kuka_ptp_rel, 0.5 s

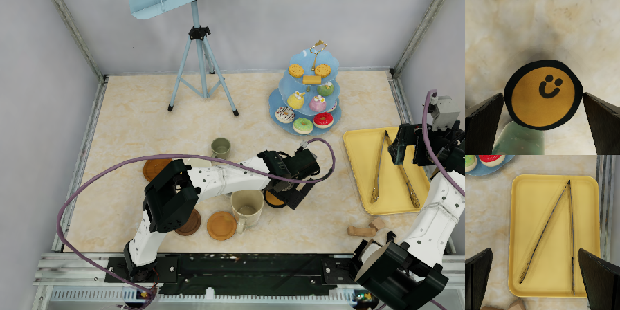R joints -40 60 63 -47 -36 -29, 270 -413 232, 81 8 -58, 9 -100 -1, 89. L joints -66 119 95 -46 -14 -22, 217 -95 58, 35 -23 -91, -64 -76 -6, 85. Camera -160 12 950, 49 4 -87, 1 -100 -4

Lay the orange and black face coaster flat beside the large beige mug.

R: GRIP(89.8)
L: PTP_REL {A1 0.18, A2 1.68, A3 -2.16, A4 3.07, A5 0.50, A6 -0.10}
L: GRIP(43.9)
